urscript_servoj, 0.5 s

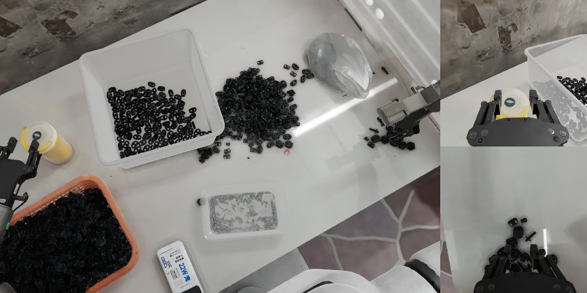R joints 24 96 -59 -84 20 -18 58, 241 -512 65, 2 30 -95, 100 -8 0, 28. L joints -12 29 -8 -83 -19 16 -48, 578 272 211, 79 -59 -19, -60 -80 0, 40. Camera 163 24 1016, 25 -14 -96, -49 -87 0
servoj([0.4231, 1.6757, -1.0348, -1.4700, 0.3428, -0.3147, 1.0082]) # right
rq_move(155) # right
servoj([-0.2034, 0.4987, -0.1372, -1.4444, -0.3254, 0.2816, -0.8458]) # left
rq_move(113) # left

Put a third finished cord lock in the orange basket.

servoj([0.4101, 1.5715, -1.0377, -1.4291, 0.2075, -0.3740, 0.9857]) # right
rq_move(115) # left
